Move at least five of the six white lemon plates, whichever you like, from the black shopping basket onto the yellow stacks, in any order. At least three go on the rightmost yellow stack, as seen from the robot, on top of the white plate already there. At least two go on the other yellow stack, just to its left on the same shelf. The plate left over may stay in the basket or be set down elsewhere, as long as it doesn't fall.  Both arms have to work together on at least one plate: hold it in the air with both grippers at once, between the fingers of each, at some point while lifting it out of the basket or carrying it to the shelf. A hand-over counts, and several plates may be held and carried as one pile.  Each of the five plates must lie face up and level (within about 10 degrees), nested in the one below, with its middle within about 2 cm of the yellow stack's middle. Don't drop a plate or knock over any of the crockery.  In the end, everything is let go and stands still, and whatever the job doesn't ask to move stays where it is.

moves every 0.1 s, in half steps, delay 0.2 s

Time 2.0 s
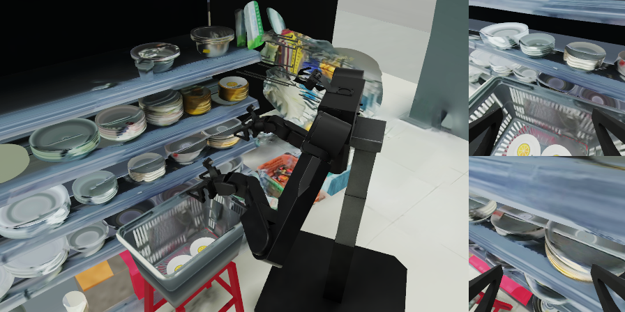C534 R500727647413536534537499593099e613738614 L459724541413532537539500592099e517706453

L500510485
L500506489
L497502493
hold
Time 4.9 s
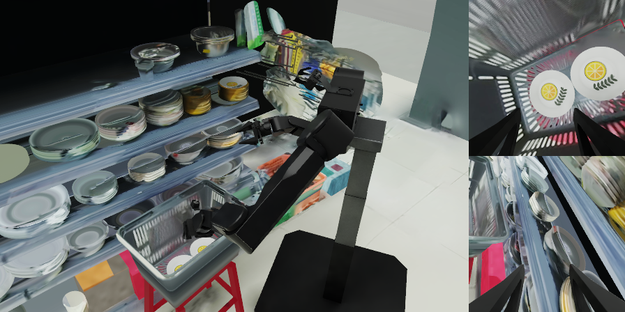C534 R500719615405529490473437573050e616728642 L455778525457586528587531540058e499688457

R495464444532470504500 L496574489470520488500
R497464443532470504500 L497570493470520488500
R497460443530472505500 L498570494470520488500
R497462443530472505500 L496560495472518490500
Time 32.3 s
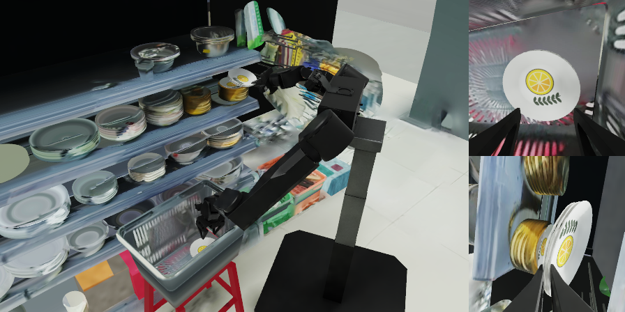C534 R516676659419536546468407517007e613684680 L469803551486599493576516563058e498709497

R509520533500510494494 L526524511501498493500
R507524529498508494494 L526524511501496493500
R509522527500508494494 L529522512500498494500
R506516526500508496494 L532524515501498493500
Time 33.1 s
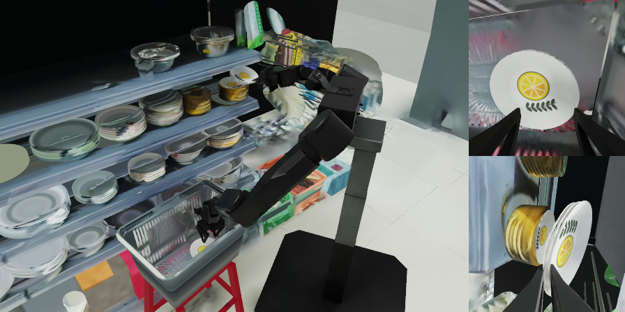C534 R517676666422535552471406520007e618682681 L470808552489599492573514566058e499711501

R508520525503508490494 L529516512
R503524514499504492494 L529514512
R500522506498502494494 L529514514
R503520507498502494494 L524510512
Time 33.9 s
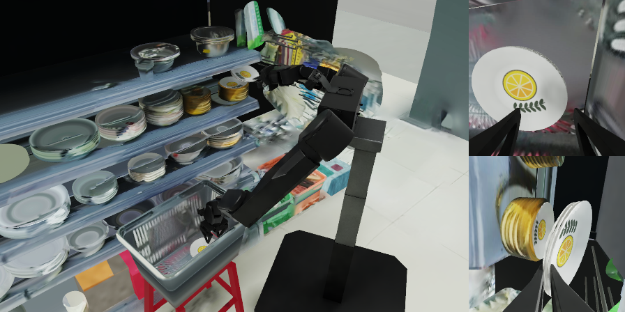C534 R518676669424535555472406521007e619680681 L474810554491599492574512566058e501712503

R501504504
hold
hold
hold
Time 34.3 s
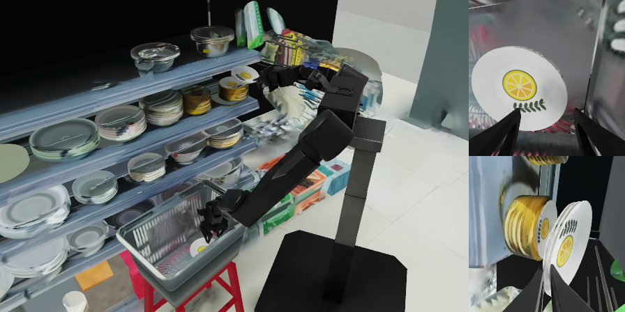C534 R518677670425536556471407522007e620680681 L474811554491599492574512566058e501713503

hold
R495504504500502500494 L496514501
R488508509 L493528503
R479512513498506501494 L497532503
R474512517498508501494 L502528506
R461510516497506503494 L503524501
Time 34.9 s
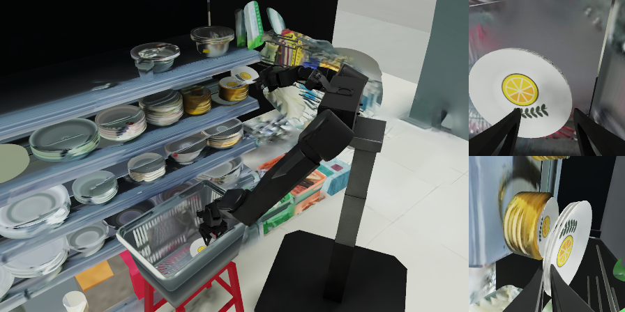C534 R518679672427537558470407521007e619680681 L473814553491599492574512566058e502713506

R459502521498506505494 L499522498
R461500522495504504494 L498516501
R464498519496500501494 L501512504
R469494519496500500494 L496506501
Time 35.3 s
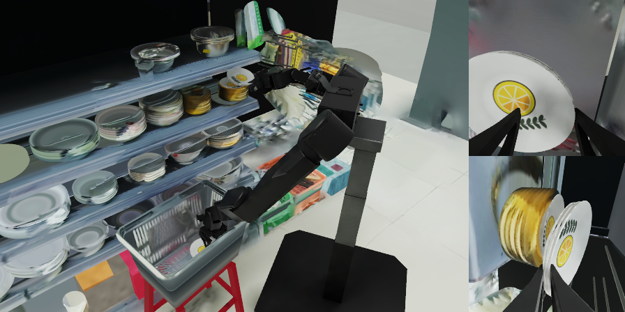C534 R513683676430538561470408523007e614684681 L473819553491599492574512567058e503714510

R468494517495500498494 L492502497496500501500
R472496511491500495494 L484496491491500506500
R475496503490498496494 L477494490488500509500
R479492502491498499494 L469488487484502513500
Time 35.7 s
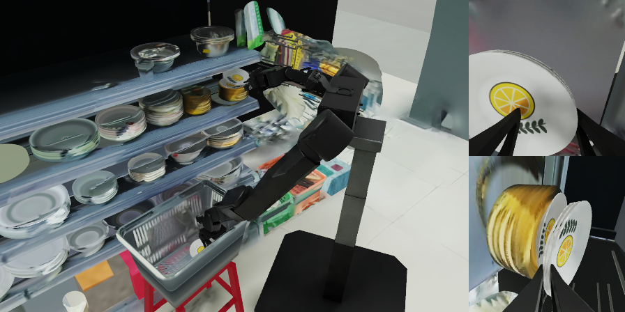C534 R508685681432542561466409525007e610684681 L472820552492599490573513567058e504715512

R484496498490500497494 L466486486480502514500
R485496495492498497494e483488505 L466484490481502516500
R484496493493496499494e485486506 L461480494481500518500
R491496493 L467480504490502513500
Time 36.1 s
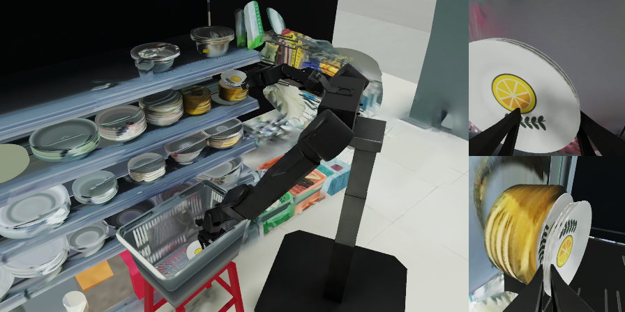C534 R506686682435548559462412530007e607684681 L470820547486597478571525566059e504715515

R494496496496500500494 L468482500492502512500
R494498496495498498494 L464480495490502513500
R491500495495498498494 L475484508493502509500
R494500496 L484488519499502507500
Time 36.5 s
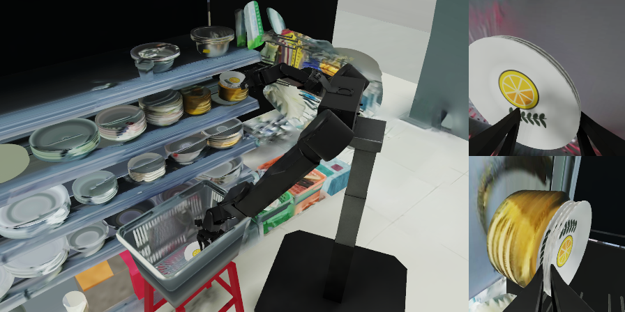C534 R505687682435550557461414532007e606683682 L468820545480593470569535563059e505715518

R493500494495498498494e496486506 L490490523
R493502494e496484506 L490490523
R494502496 L491494521
R496504495 L489500515
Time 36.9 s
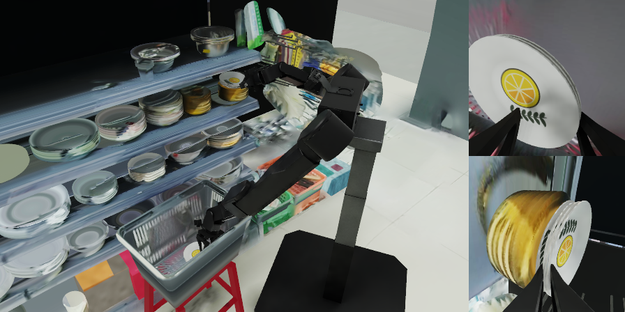C534 R505687682436552556460415533007e605682682 L468820545478592468568538563059e506715520

R496504495 L487498510
R497502497 L487496510
R500500500500500500494 L500500500500500500500
L500500500500500500500
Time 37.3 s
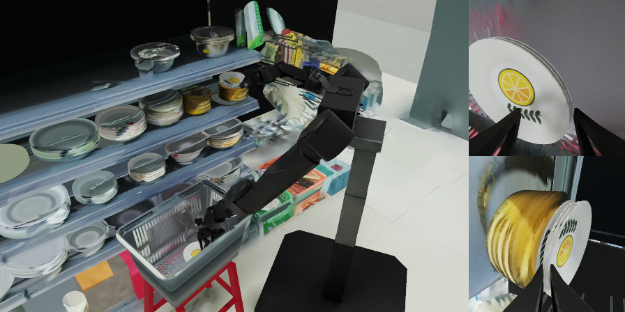C534 R505687682436552556460415533007e606680683 L468819547478592468568538563059e506715522

L496502512505506502500
L500500511
L498500505
L500502504503502501460
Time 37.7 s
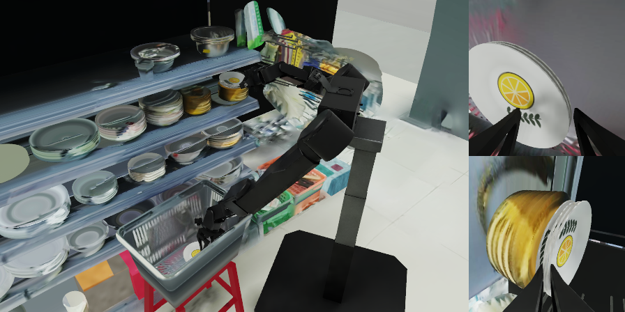C534 R505687682436552556460415533007e606680683 L468820547478592468568538563059e506715522

L500506504503502501460
L501504502500502500460
L498502501498500501475
L497490503500502500482
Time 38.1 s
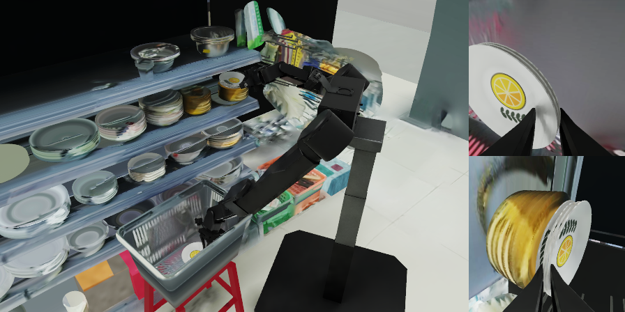C534 R505687682436552556460415533007e606680683 L468820547477593470568537563022e506715522

L494480502500502500483
L495464509504504499483
L489450504503506503490
L483432505506508504490
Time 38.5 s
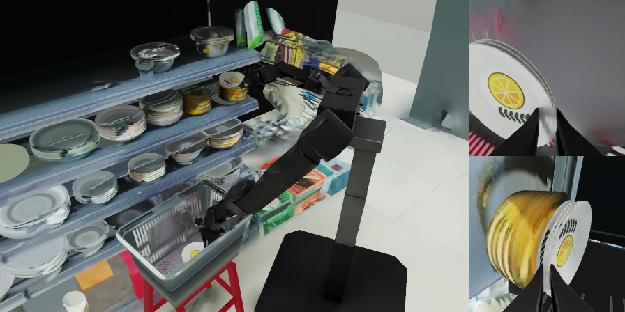C534 R505687682436552556460415533007e606680683 L469819547479592468567538564016e506715520

L481422507507510506486
L475402512508516510488
L476388516511518511490
L478374520516524517492
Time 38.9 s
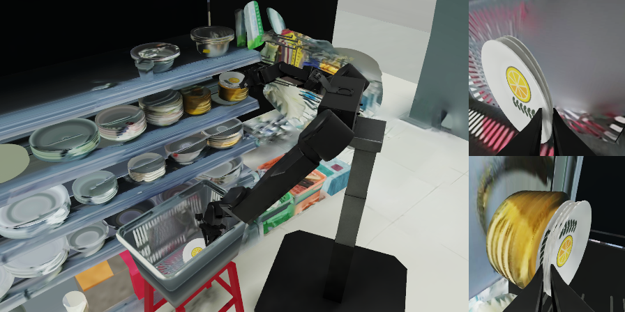C534 R505687682436552556460415533007e606680683 L469809544477592469568538563009e501712507

L478364520515526522493
L485360527515530522493
L490360539516534524493
L499362552514536525493
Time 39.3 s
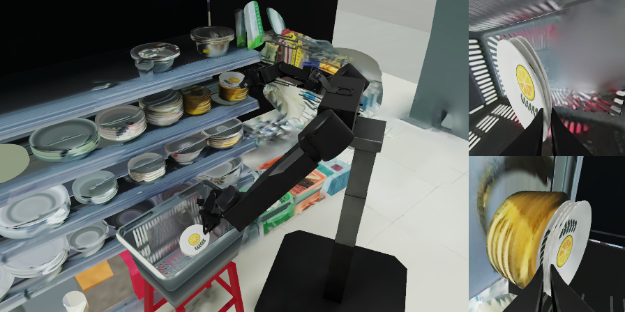C534 R505687682436552556460415534007e606680683 L467788544465591477572542556007e495704493

L503366557512536525493
L505370561510536524493
L505370561507536523493e460426507
L505370561507536523493e459422516
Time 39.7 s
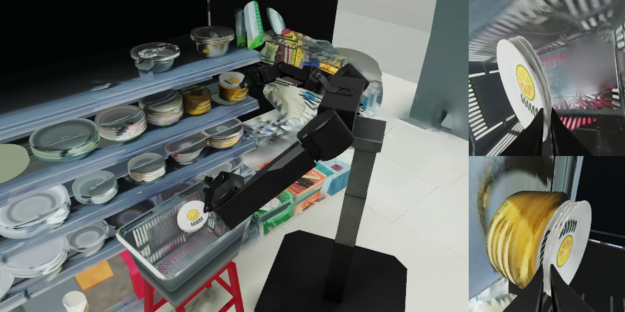C534 R505687682436552556460415534007e606680683 L468765552447585493576550542007e489694487

L504368563508536525493
L508374564508534525493
L511378566506534526493
L516378571505536524493
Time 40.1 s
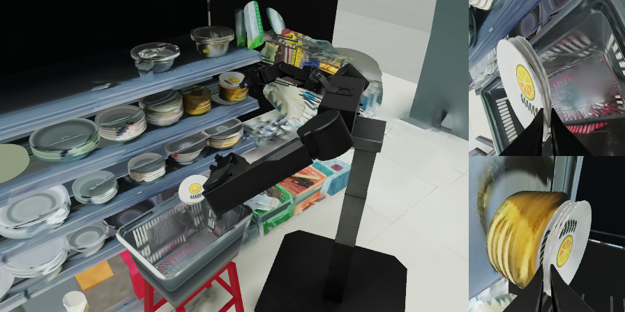C534 R505687682436552556460415534007e606680683 L469744563436576508575560526007e483682490

L519376579507536523493e472414543
L521374584508538525493e473408552
L521372584506538526493
L523380579505536524493
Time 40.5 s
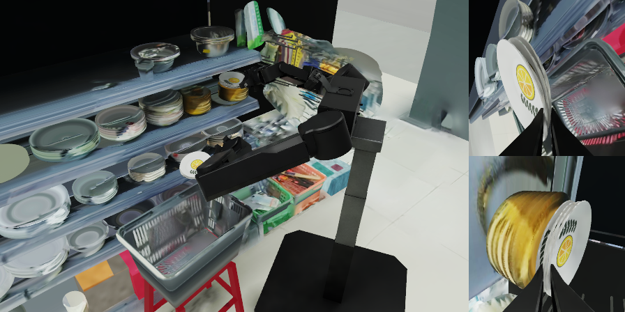C534 R505687682436552556460415534007e606680683 L471725574429567523570571510007e479670495

L522382582505536524493
L519378585507534523493
L515376587508532525493e499400552
L512380590507532527493e505398556
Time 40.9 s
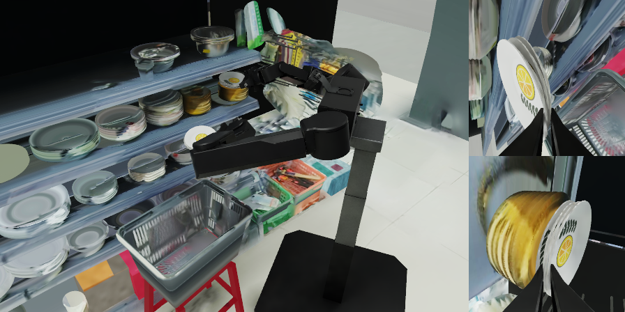C534 R505687682436552556460415534007e606680683 L474706589428557540560580495007e476656503

L509386591501532530493
L499406589501524525493
L488410589504518526493
L485424581503514525493
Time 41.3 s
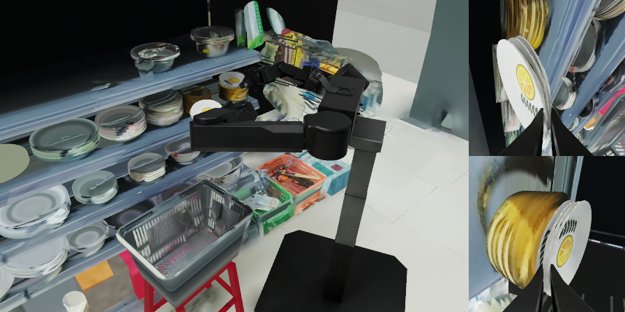C534 R505687682436552556460415534007e606680683 L477688606431546556545588484007e476640513

L484436569502510521493
L487454544503504512493
L486460536504502511493
L487466538503504512493
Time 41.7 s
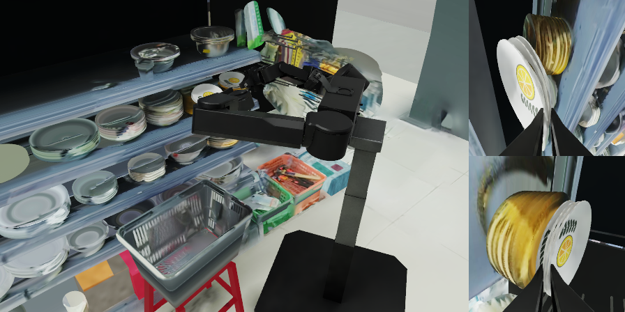C534 R505687682436552556460415534007e606680683 L476679619432539563533592479007e479633522

L492468529502502510493
L493468525502502510493
L491472525502502510493
L489472526502500510493
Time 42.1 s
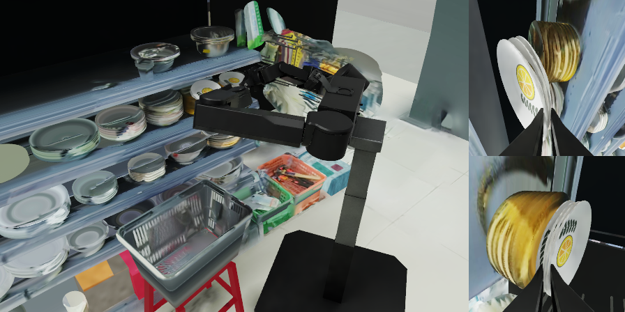C534 R505687682436552556460415534007e606680683 L474678624432537563531593478007e480632526

L495474519502502510493
L494474517502502510493
L492474518501500508493
L494472517501500508493
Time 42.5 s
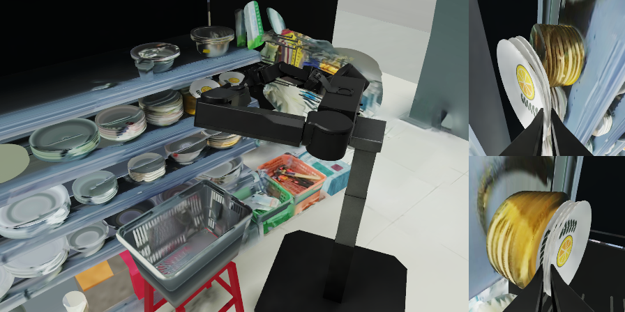C534 R505687682436552556460415534007e606680683 L473678627432536563529593478007e480632529

L497474519501502508493
L494474517501502508493
L493476516503500507493
L496474512503500507493
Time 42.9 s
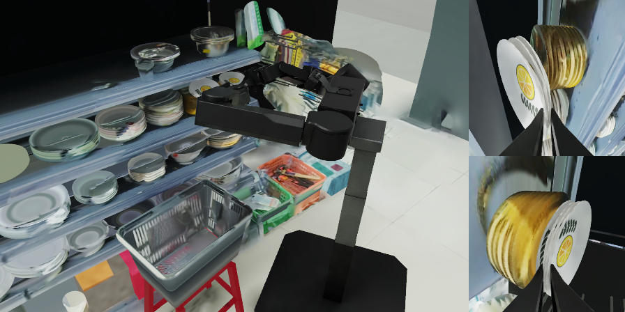C534 R505687682436552556460415534007e606680683 L472678629431536563528593477007e481632531

L499476509503502507493
L500476506502502506493
L500476506502502506493
L500476506502502506493
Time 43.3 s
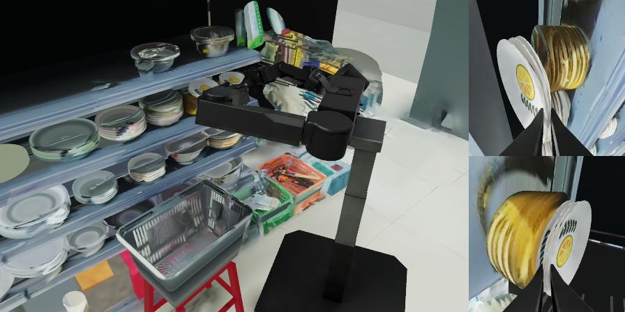C534 R505687682436552556460415534007e606680683 L472678630431535563527593477007e481632532

L500476506502502506493
L500480504
L501488504
L501494502
hold
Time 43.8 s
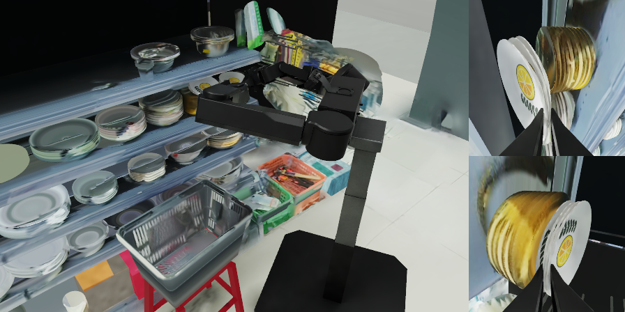C534 R505687682436552556460415534007e606680683 L471676631430534563525594478007e482630532

hold
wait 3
R498496501500500500514 L493504505
R497492503500500500512 L487508512501502502493
R500490500501500502510 L476516520503502503493
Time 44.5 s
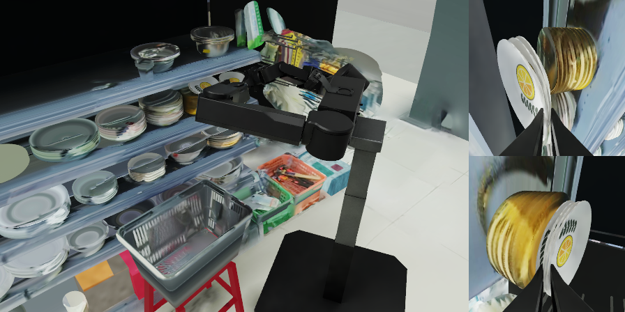C534 R505687682436552556460415534007e605680683 L472675631430533564525594478007e482630532

R506494500 L469526525503502501493
R512490493503502503500 L468532528
R516484487507500506500 L470536527
R523486482508500510500e527486504 L474534527
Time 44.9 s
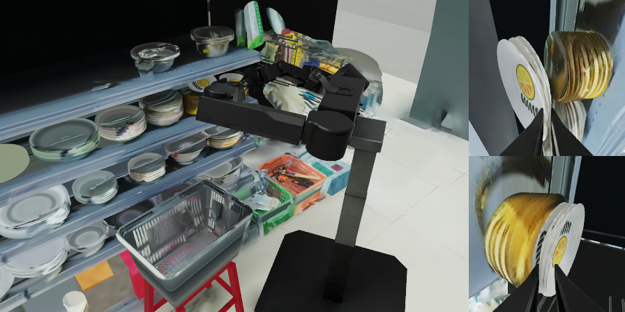C534 R505685681435552556460414533017e606680683 L467674636431529567520596480007e483630534

R529484486511502511500e534484504 L476530527496498495493
R536486483511500506500 L480530519490496491493
R538486476509500507500 L484528513488496487493
R536488477507500506500 L489520511489498489493
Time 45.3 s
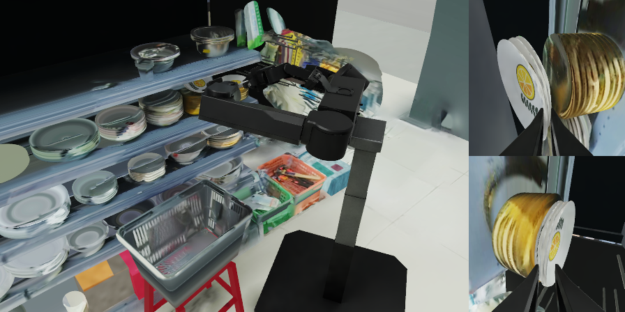C534 R508683678433547558465412530018e609678683 L463677642432531566521595477007e484632539

R531480486507502506500 L491516506489498489493
R528480489504502505500 L495508504492498490493
R525482488504502505500 L497498503494498491493
R519488493 L497492503
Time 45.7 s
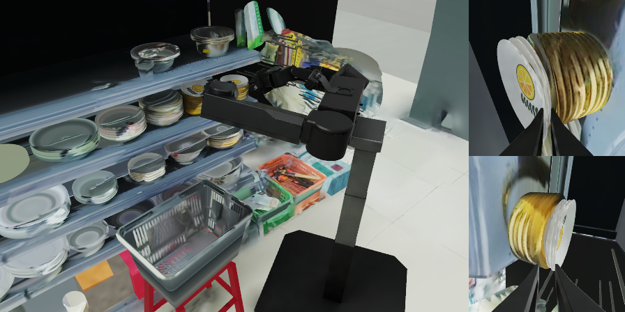C534 R514683673432544558466410528018e614677683 L461683644434542562528591468007e485632542

R514488492e514482503 L497494503499498496493
R516488496e515478505 L499502503496500495493
R516490496
R510486494 L499496503499498496493e497506499
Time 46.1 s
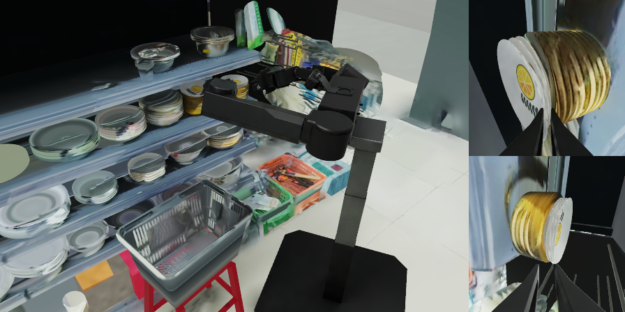C534 R517682671432543559467410528018e615675683 L461683644435546560531589465007e486631543

R510488494 L498498501496498495493e497506499
R513488495 L498502501500498494493
R513486495 L501512497496500495493
R509490496 L504514499496500495493
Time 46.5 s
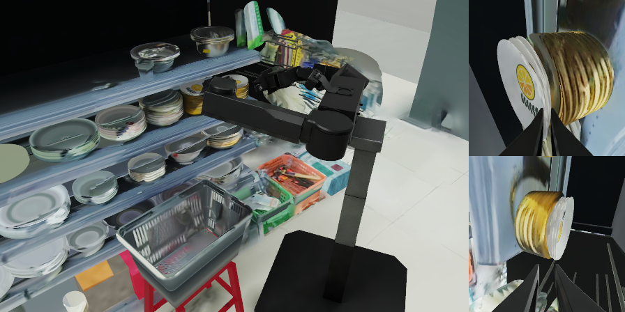C534 R519681669432543559467410527018e617673684 L461681644436548560532588464007e486631543

R506494500e510486503 L502510499
R505494502e510486503 L502510499
R506492504 L504510499
R501488502 L502508499
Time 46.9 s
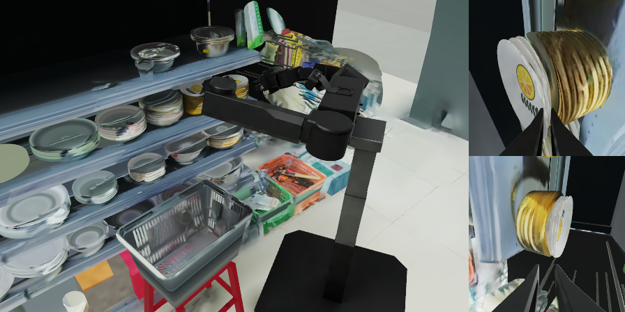C534 R520681669432543559467410528018e617672684 L460682644436549559532587463007e486631543

R501488502 L502506499
R501488502 L500504500
R501490504 L502504499
R500492504 L500504500
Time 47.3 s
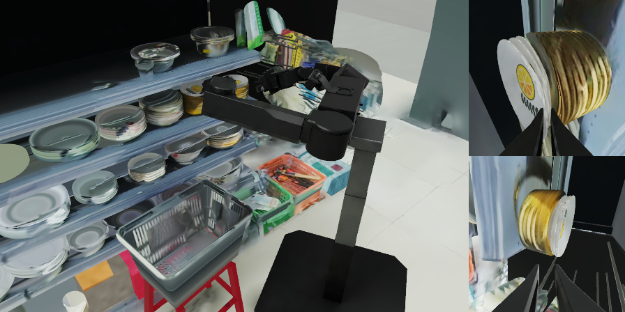C534 R521682668432543559466410527018e618671684 L461682644436550559533587463007e486631543

R500492504 L502504499
R499494503
R498496501
hold
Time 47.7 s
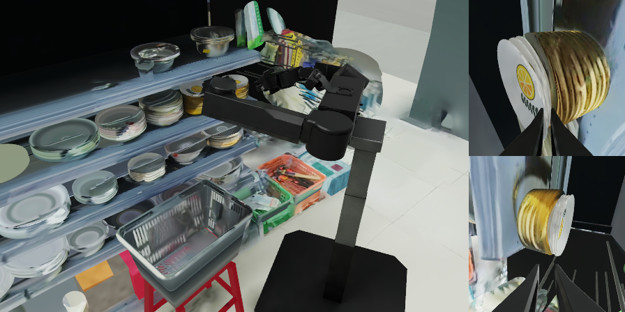C534 R521681669432543560467410527018e618671684 L461682644436550559533587463007e486631543

hold
L499496503506500504514
L498490505509500507509
L501496497507500506507
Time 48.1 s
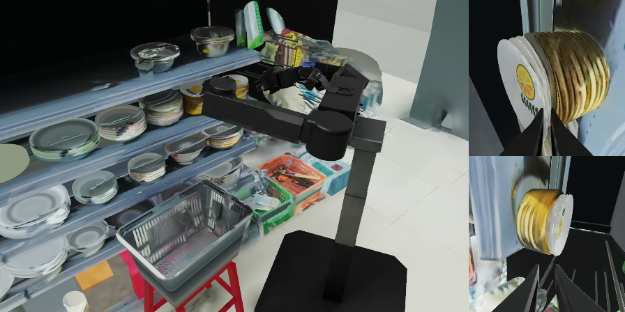C534 R521681669432542560467409527018e618671684 L460682644436549559533587464008e486631543

L509502490504502505500
L514504481506502504500
L516502476507502506500
L515504457507500508500
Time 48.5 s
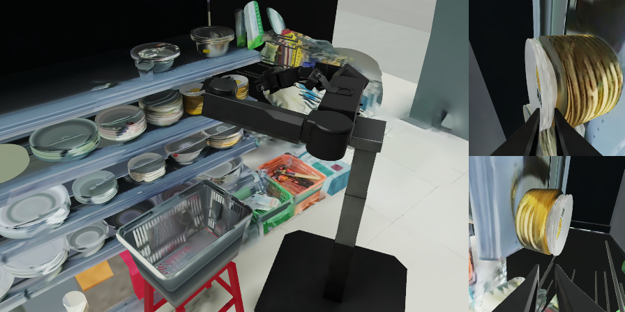C534 R521680669432542560467409527018e618671684 L462679646434542562529591470016e486632542

L519504445509500507500
L530512445
L531516449
L526510457
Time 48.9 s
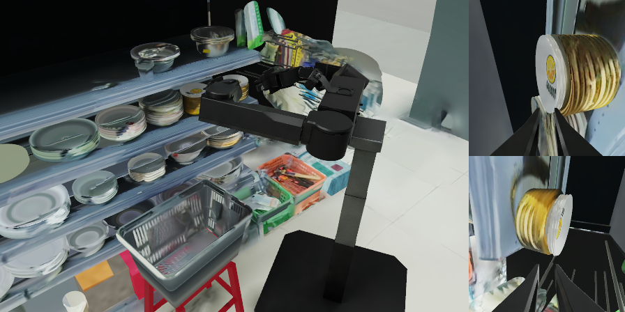C534 R521680669432542560467409527018e618671684 L465676640432533565524594478016e483633537

L516506465
L509502468496500500500
L506500472
L507498474
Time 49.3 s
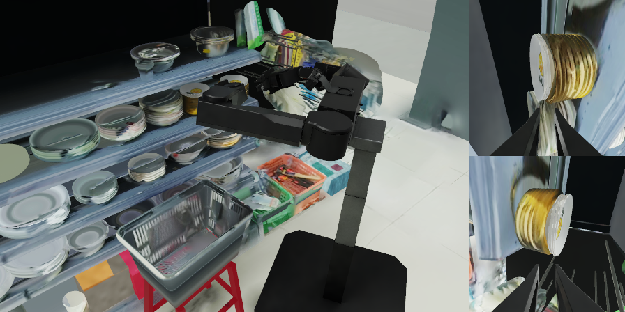C534 R521680669432542560467409527018e618671684 L471677635433534566525594477016e481633533

L502498473
L502498473
L500496474
L501494476496500501500
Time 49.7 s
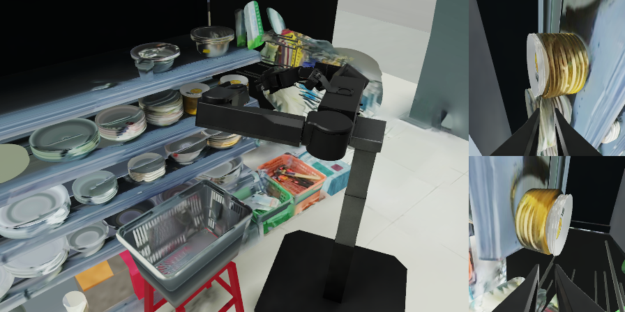C534 R521680669432542560467409527018e618671684 L473678632433536565526593476016e481633531

L499494481
L493492483
L490492487
L490494487
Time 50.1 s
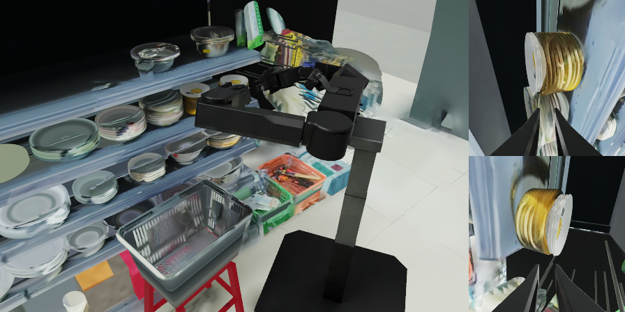C534 R521680669432542560467409527018e618671684 L474678630434536565526593475016e481633530

L490494487
L490492487
L492494490
L496498495
hold
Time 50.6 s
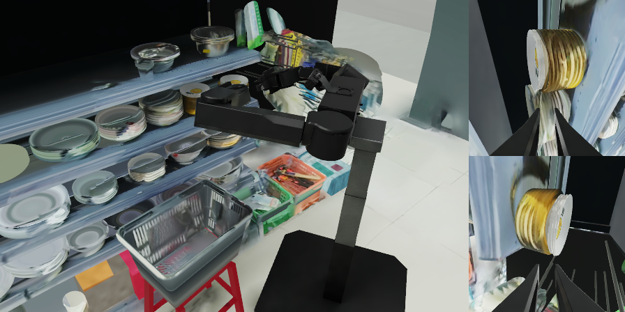C534 R521680669432542560467409527018e618671684 L473677629433536565526593475016e480632529

hold
hold
hold
hold
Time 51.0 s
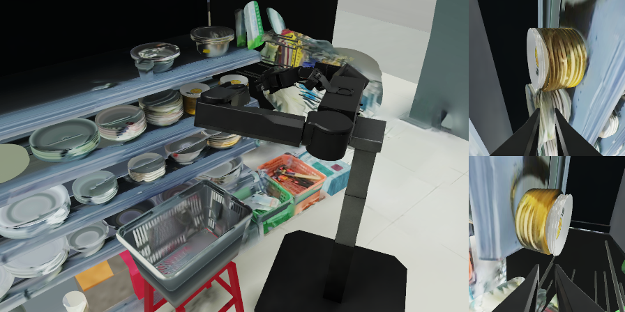C534 R521680669432542560467409527018e618671684 L473677629433536565526593475016e480632528

hold
hold
hold
hold
